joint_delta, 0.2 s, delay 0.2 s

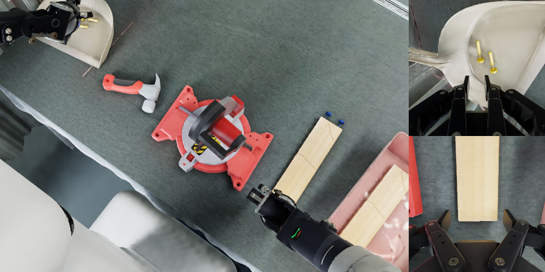R joints -75 -37 126 -99 -47 44 4, 348 -236 38, 19 0 -98, -2 -100 0, 76. L joints -56 49 -89 -68 -70 -21 -46, 478 455 80, 42 40 -81, -84 -15 -51, 27. Camera 138 -179 1102, 24 16 -96, 56 -83 0

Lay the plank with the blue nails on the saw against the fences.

R505525527533483471485501 L500500500500500500500501
